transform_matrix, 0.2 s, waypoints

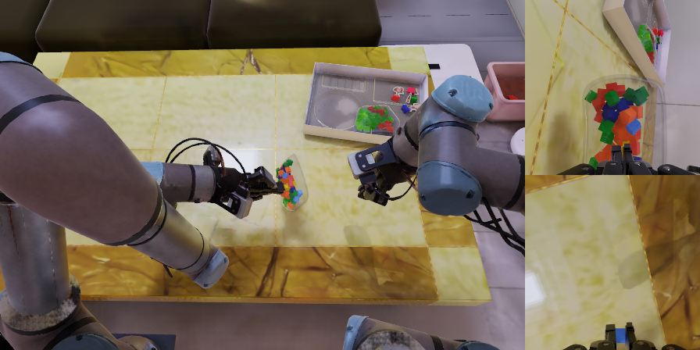R 352 -182 151, 0 27 -96, -96 26 7, 11. L 385 1 106, 21 -84 -50, 12 -49 86, 4. Camera 1 -1 857, 49 5 -87, 2 -100 -4
right matrix: -0.271 -0.963 0.002 0.352 -0.927 0.262 0.267 -0.182 -0.258 0.071 -0.964 0.151; gripper: 0.011
left matrix: 0.971 0.119 0.206 0.385 0.238 -0.491 -0.838 0.001 0.002 0.863 -0.505 0.106; gripper: 0.004

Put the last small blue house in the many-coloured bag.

right matrix: 0.147 -0.986 -0.083 0.389 -0.910 -0.167 0.379 -0.091 -0.388 0.020 -0.922 0.201; gripper: 0.000
left matrix: 0.971 0.118 0.206 0.385 0.238 -0.491 -0.838 0.001 0.002 0.863 -0.505 0.106; gripper: 0.000
